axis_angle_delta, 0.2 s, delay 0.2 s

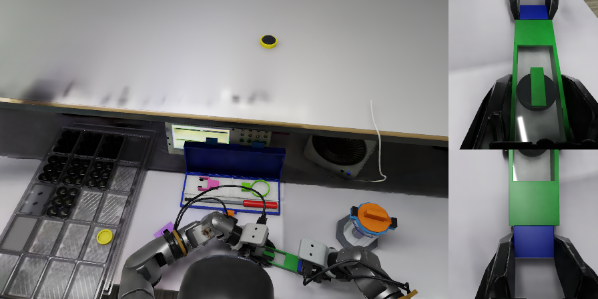R 209 -175 15, 12 48 -87, 97 -23 1, 30. L 229 -89 16, -19 -85 -50, -98 22 0, 38. Camera -23 10 820, 57 5 -82, 10 -99 1

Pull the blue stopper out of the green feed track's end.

right position: -0.3 -1.0 0.0; rotation: 0.82 -0.29 0.50 0.7; gripper: 0.0
left position: -0.1 0.0 -0.3; rotation: 0.69 0.72 0.10 0.7; gripper: 0.0
